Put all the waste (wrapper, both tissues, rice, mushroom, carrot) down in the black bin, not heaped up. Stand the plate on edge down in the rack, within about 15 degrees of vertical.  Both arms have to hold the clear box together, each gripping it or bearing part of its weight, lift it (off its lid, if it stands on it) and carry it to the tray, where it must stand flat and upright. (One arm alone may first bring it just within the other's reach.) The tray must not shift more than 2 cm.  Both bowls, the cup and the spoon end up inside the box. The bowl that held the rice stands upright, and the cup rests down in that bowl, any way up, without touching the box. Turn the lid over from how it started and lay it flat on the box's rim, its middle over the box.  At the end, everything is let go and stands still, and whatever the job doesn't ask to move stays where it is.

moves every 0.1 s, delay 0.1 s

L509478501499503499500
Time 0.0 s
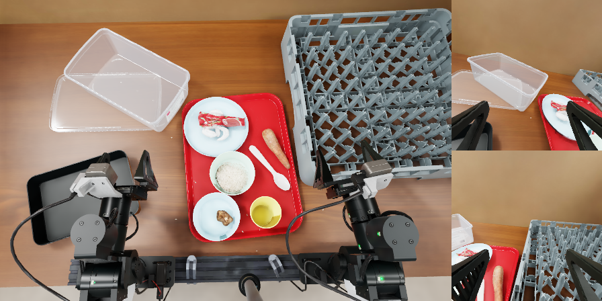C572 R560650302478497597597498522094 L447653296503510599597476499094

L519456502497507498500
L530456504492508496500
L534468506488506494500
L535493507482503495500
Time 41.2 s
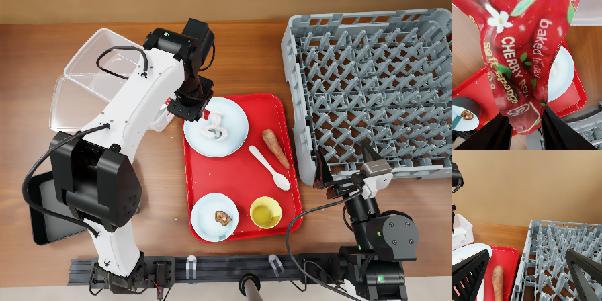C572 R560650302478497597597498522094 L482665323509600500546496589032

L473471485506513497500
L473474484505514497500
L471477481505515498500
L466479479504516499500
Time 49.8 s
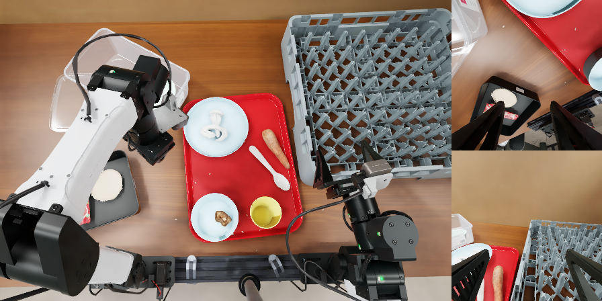C572 R560650302478497597597498522094 L461662303492599490573499432057

L531489518504512499500
L530491519504512499500
L532491522504514499500
L540493525503517499500
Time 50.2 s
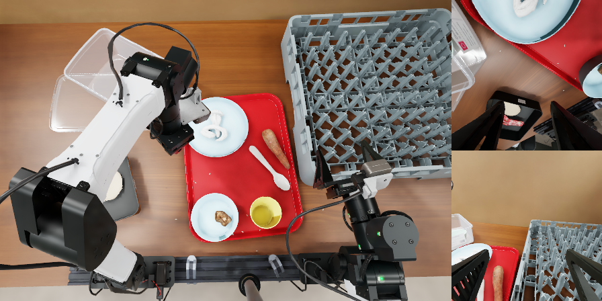C572 R560650302478497597597498522094 L471663310490599491565500424057

L530493517503514499500
L529495518503515499500
L531497522504516499500
L538501526504518499500
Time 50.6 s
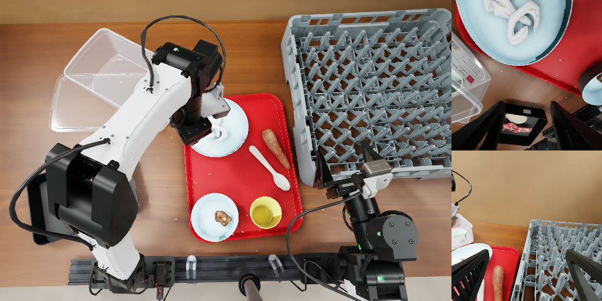C572 R560650302478497597597498522094 L481666316488599493554500416057

L529499517503515499500
L525504517503515499500
L522508520504516499500
L523512522503517499500
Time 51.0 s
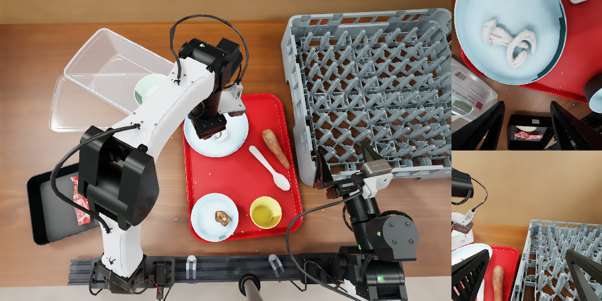C572 R560650302478497597597498522094 L488671322486599493542500409057

L521510518503515499500
L513506513503511499500
L506502510503507498500
L503501508503505498500
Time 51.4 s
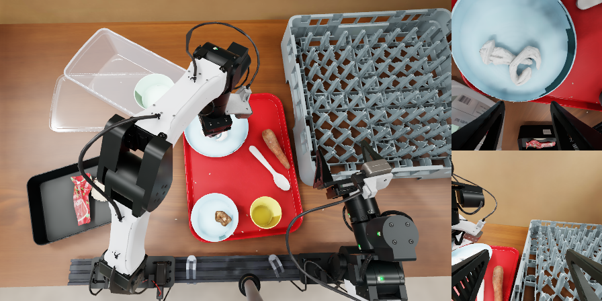C572 R560650302478497597597498522094 L491678325484599494533499406057

L501503505502504499500
L499504502
L497504502500502500500
L497503503
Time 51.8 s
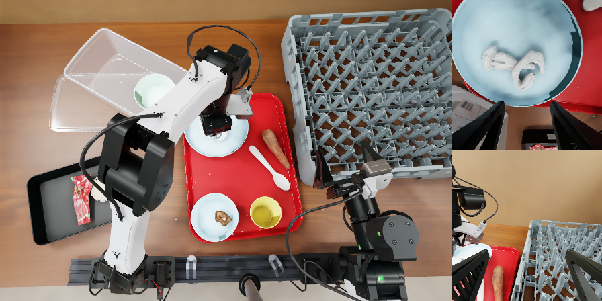C572 R560650302478497597597498522094 L491680326484599495532500405057

L497503504
L496503504500501500500
L498501503
L499498503
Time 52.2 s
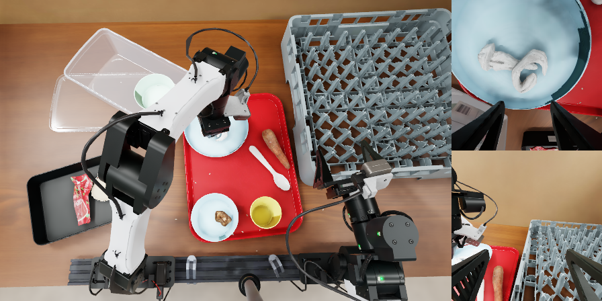C572 R560650302478497597597498522094 L489683326484598493532499405057

L501495503
L501494503
L501494503
L501494503
L501494503
L501494503
L501494503
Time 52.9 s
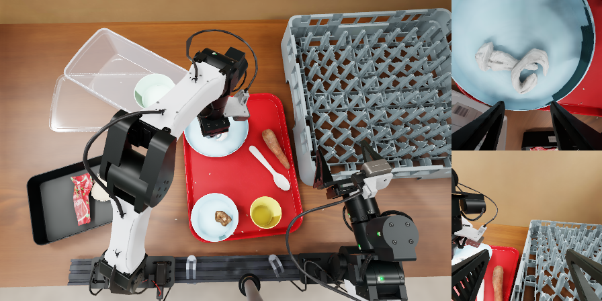C572 R560650302478497597597498522094 L489683326483598493532499405057

L501494503
L501494503
L501494503
L502494503
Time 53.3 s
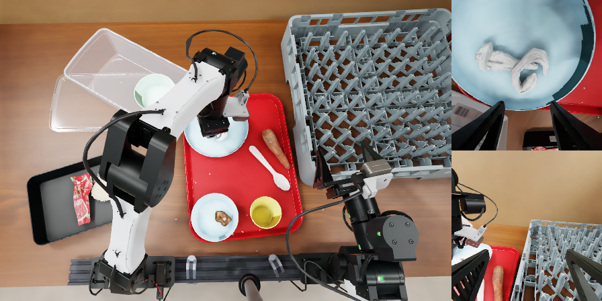C572 R560650302478497597597498522094 L489684326483598493531498405057

L502495503
L502495503
L501495502
L501495502
L501495502
L502495502
L502495502
L502495502
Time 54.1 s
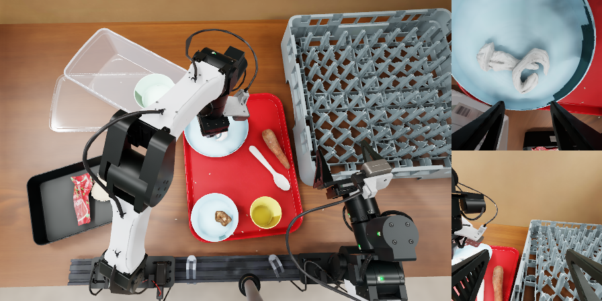C572 R560650302478497597597498522094 L489683327484598494531499405057

L501496502
L501496501
L501496501
L501496501
L501496501
L501508503501501499500
L501519504501502499500
L500527502
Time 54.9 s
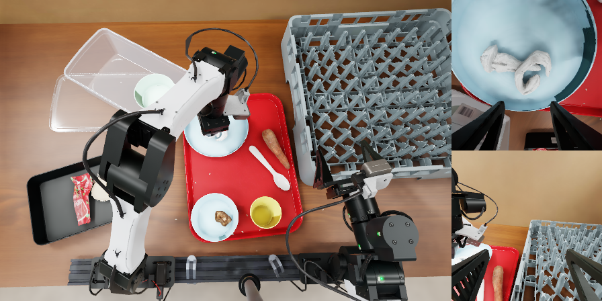C572 R560650302478497597597498522094 L490684329486599498530502405057

L496532495497502501500
L496530493496501502500
L495530492495501502500
L496527492496500502500
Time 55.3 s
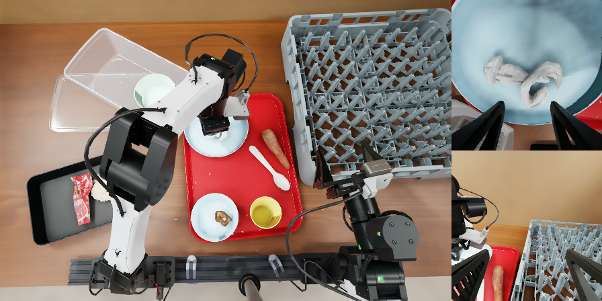C572 R560650302478497597597498522094 L490689330486599499529503404057

L496525492496500502500
L496522490494500502500
L496521489494500502500
L496520489494500502500
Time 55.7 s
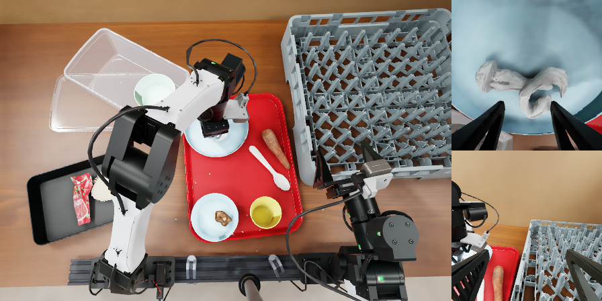C572 R560650302478497597597498522094 L490693330486599498529502404057

L497517490495500502495
L497515491495500502495
L497514492496500502494
L498514492496500502494
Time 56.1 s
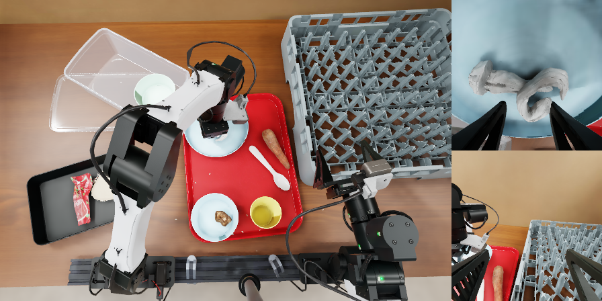C572 R560650302478497597597498522094 L489694329485599497529501404051

L498513492496500501494
L498513492496500501494
L498513492496500501494
L498513492496500502494
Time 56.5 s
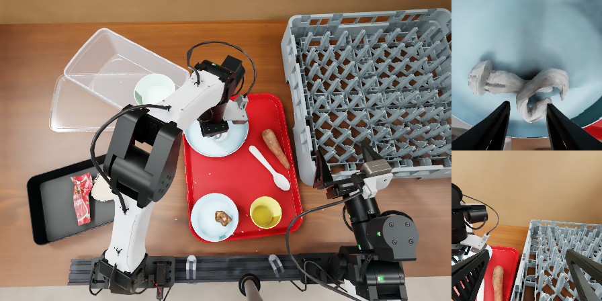C572 R560650302478497597597498522094 L489694329485599497529501404042

L497513492496500502494
L498513492496500502494
L498513492496500501494
L498513492496500501494
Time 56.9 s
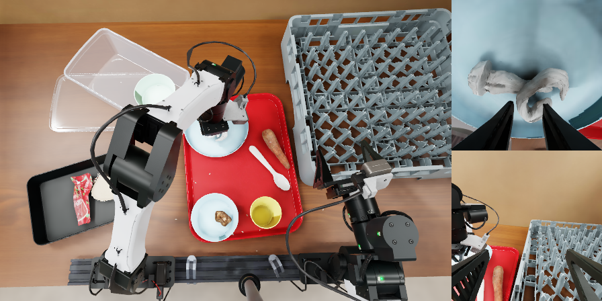C572 R560650302478497597597498522094 L489694329485599497529501404033

L498513492496500501494
L498513492496500501494
L498513492496500502494
L498512493497500502494
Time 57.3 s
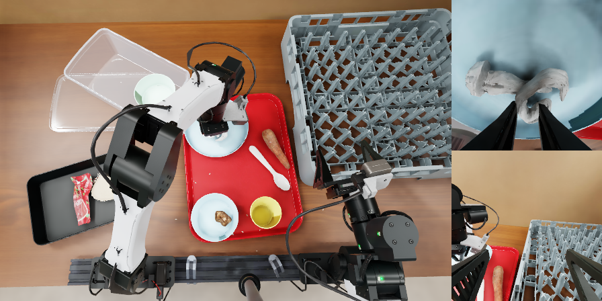C572 R560650302478497597597498522094 L489694329485599496528501404024

L498511494497500501494
L498511493497500501494
L498511493497500501494
L498511494497500501494
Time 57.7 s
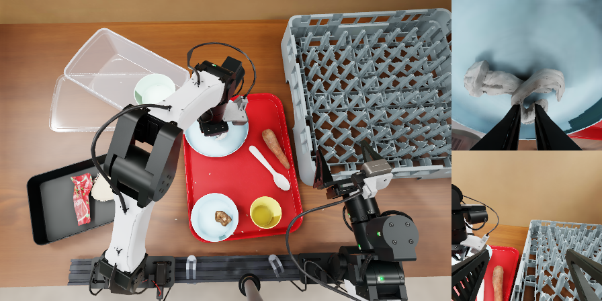C572 R560650302478497597597498522094 L489694329485599496528501404016

L498511494497500501494
L498511494497500501495
L498510494497500501495
L498511494497499501495
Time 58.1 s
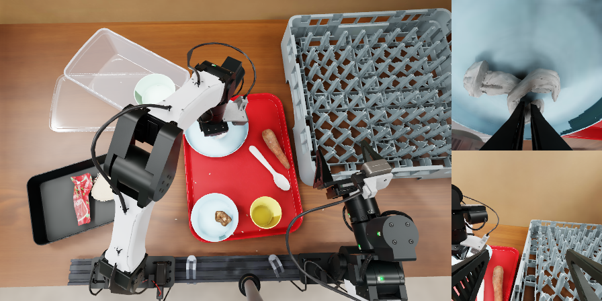C572 R560650302478497597597498522094 L489694329485599496528500404006

L498510494497499502495
L498510494497500502500
L498510495497500502500
L498510495497499501500
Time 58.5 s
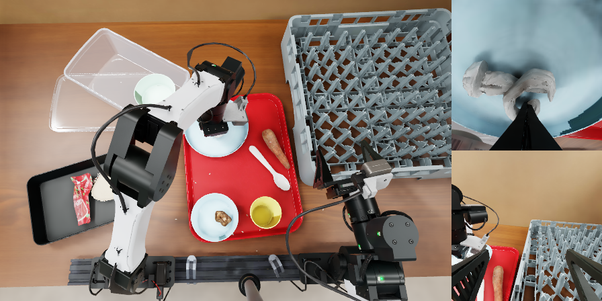C572 R560650302478497597597498522094 L489695329485599496528500404000

L498510494497499501500
L499507496498500501500
L499504498499500501500
L499504498
L499504498
L499504498
L499504498
L499504498
L499504498
L499504498
L499504498
L499504498
L499504498
L499504498
L499503498499500501540
L499504498499499501540
L501504495498499500540
L502504494497500499519
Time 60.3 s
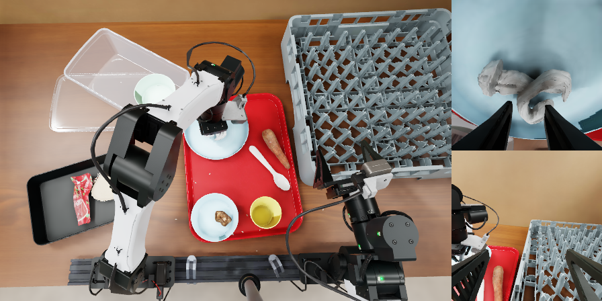C572 R560650302478497597597498522094 L488694331484599499528503404048

L503504493497500499509
L504504492497500499500
L503504492497500499500
L503504492497500499500
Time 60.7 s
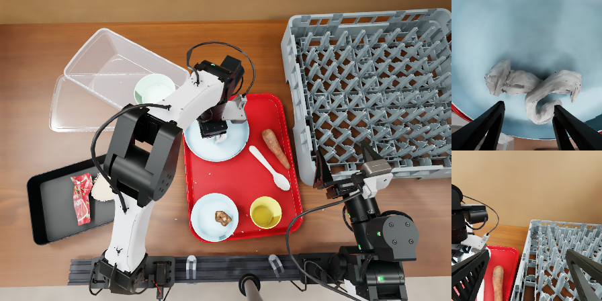C572 R560650302478497597597498522094 L488694331483599499529503404057

L511480495501501497500
L518456497504503495500
L520433494505503495500
L526411497508503493500
L526421504511502491500
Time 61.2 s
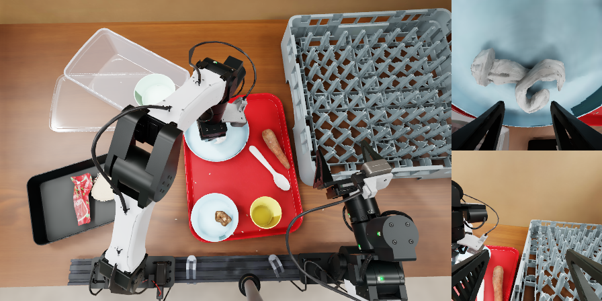C572 R560650302478497597597498522094 L489686326480598492526498403057

L517450508511500491500
L506479504505498494500
L501493501501498497500
L501497500501498497500
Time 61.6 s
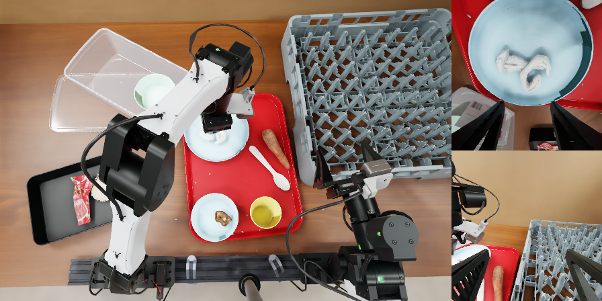C572 R560650302478497597597498522094 L491678328483599498525502403057

L499500500500497498500
L499501500500497498500
L499500501500497498500
L500500501500498498500
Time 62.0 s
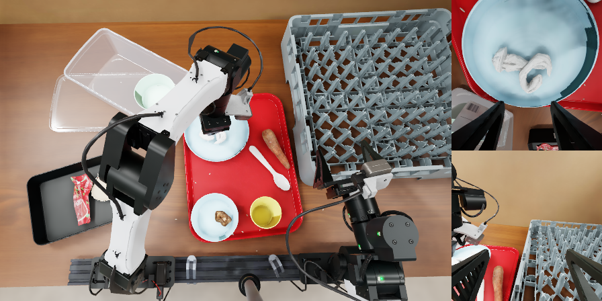C572 R560650302478497597597498522094 L490681327482598496526501403057

L500500501500498498500
L500501501500498498500
L501498501501498498500
L502495501501498497500
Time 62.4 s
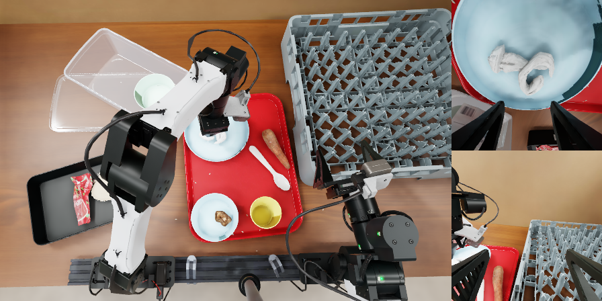C572 R560650302478497597597498522094 L489684327482598494527499404057

L504492502502498497500
L504492502502498497500
L504492502502498497500
L504492502502498497500
L504492502502498497500
L504492502502499497500
L504492502502499497500
L503492502502499498500
